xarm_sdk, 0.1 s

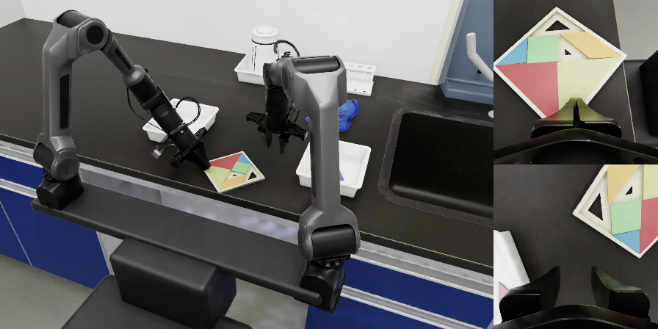R 352 -85 74, 11 3 -99, 13 99 5, 36. L 263 84 23, 3 -59 -81, -100 0 -4, 0. Camera -515 -365 730, 72 30 -62, 39 -92 0
right.set_servo_cartesian([352.1, -84.5, 74.2, 177.4, 6.3, 172.5])
right.set_gripper_position(359)
left.set_servo_cartesian([263.3, 83.8, 22.7, -177.4, -35.8, -91.7])
left.set_gripper_position(0)

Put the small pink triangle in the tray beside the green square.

right.set_servo_cartesian([359.0, -116.4, 77.6, 176.8, 5.3, 168.6])
right.set_gripper_position(367)
left.set_servo_cartesian([263.3, 86.7, 18.9, -177.4, -34.9, -91.5])
